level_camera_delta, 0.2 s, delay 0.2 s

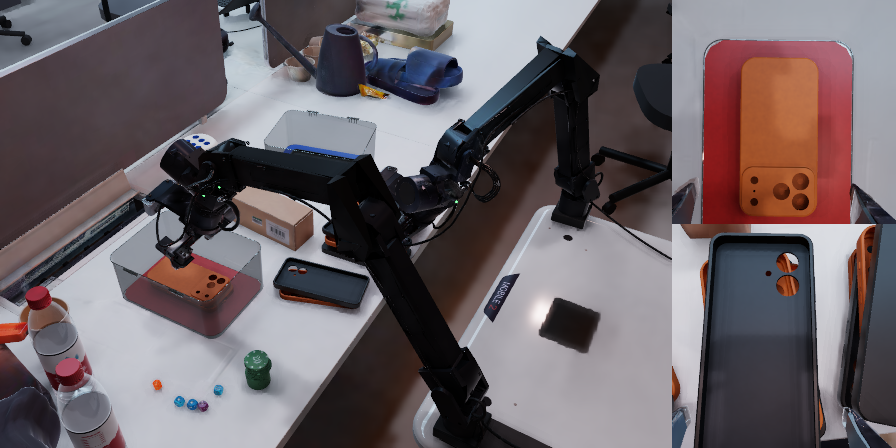R 110 777 922, -45 82 34, 58 -1 81, 88. L -253 743 833, -37 90 21, 47 -1 88, 87. Camera 853, 0 63 77, 100 0 0

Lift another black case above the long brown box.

R500500500500500500501 L504482497499499499501
